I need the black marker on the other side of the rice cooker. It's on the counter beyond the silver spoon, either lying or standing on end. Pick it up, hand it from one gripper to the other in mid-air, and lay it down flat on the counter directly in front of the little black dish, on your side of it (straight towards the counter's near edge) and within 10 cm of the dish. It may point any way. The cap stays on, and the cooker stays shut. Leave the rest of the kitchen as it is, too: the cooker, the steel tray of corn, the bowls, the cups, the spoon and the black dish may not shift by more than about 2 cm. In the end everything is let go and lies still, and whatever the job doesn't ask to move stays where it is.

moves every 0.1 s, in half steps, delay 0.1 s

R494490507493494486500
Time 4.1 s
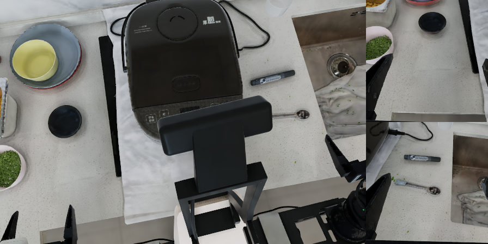C576 R588643283474533591596496528101 L431650243485539591599502516101

R488480516488486474500
R484478525482482471500
R483484529479482470500
R480490532477480470500
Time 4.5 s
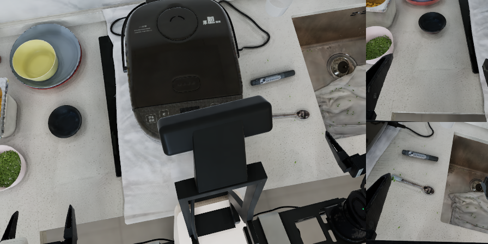C576 R586639285473543586591483537101 L431650243485539591599502516101

R481490536477480470500
R482496541477478470500
R481500545478478472500
R478506546478476474492
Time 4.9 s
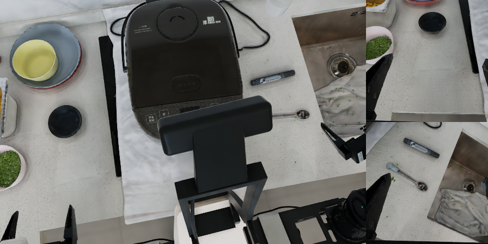C576 R583636292471558576579470553101 L431650243485539591599502516101

R478510548477474476492
R479516552477474476490
R482520555477476476494
R478528556475474477492
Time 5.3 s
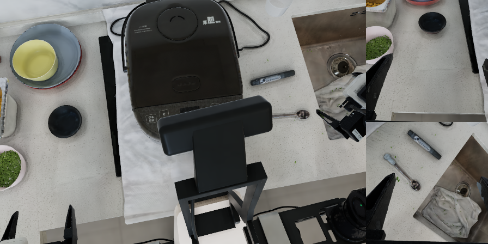C576 R578636301470571563562464570090 L431650243485539591599502516101

R478532556476472480494
R476540556475468484491
R478546556475470484494
R481556559475470484492
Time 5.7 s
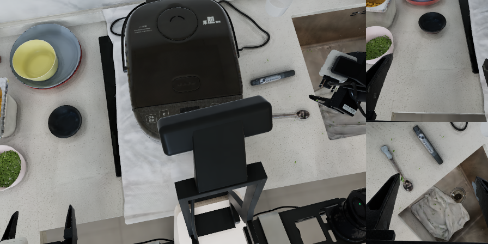C576 R574640311469582547540466585080 L431650243485539591599502516101

R480562557475470486494
R481570553474470489492
R484572550476470490494
R492556533481482493500
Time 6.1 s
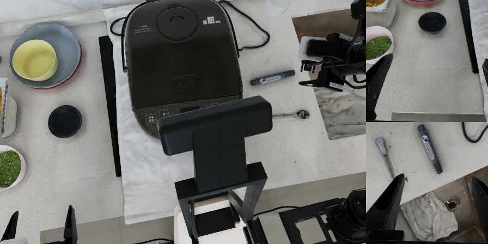C576 R570650321468590529516475595070 L431650243485539591599502516101

R493558529483482496495
R490564531483474496495
R493556529484480496500
R494566523482482498500
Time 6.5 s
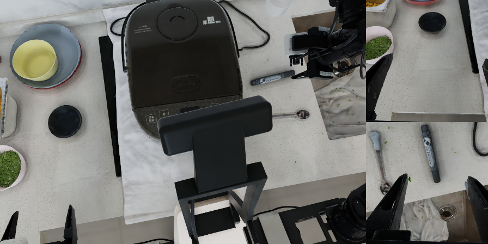C576 R568659328468594515500484599064 L431650243485539591599502516101

R495568521484478500500
R495566521484480500500
R499562514486486499500
R500550510490488500500
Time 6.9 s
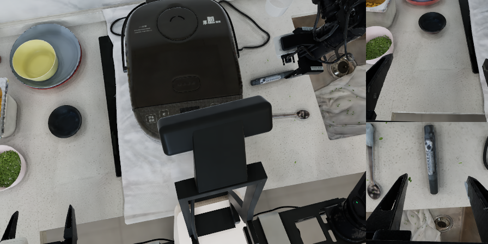C576 R566668331468595504486491599064 L431650243485539591599502516101

R499540506489490501500
R501532506491494502500
R501528506494494501500
R501522504496494501500
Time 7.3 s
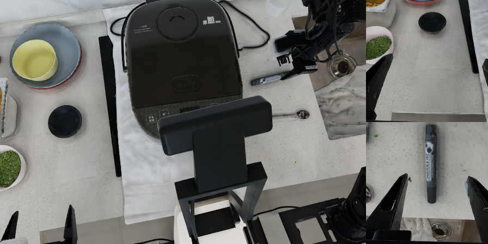C576 R565676333468594496479497598064 L431650243485539591599502516101

R501518504496496501500
R501518502496496501500
R501518504496496501500
R501514502
